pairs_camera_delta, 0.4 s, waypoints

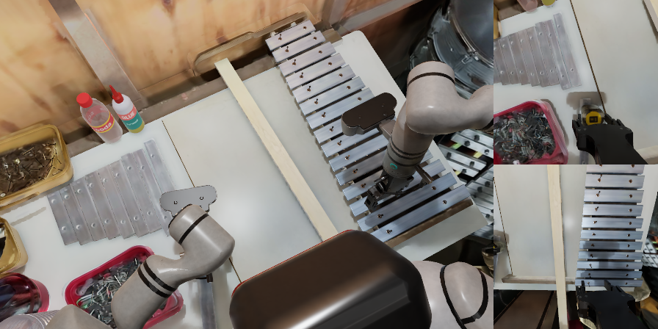R 277 65 782, 12 49 86, 87 -47 14, 54. L -86 199 845, -6 32 94, 98 -16 11, 64. Camera 907, 0 -29 -96

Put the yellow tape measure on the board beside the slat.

R: position x=+0 y=+0 z=+0 grip=+1 | L: position x=-1 y=+7 z=+23 rotation rx=+0.1 ry=+0.0 rz=+0.1
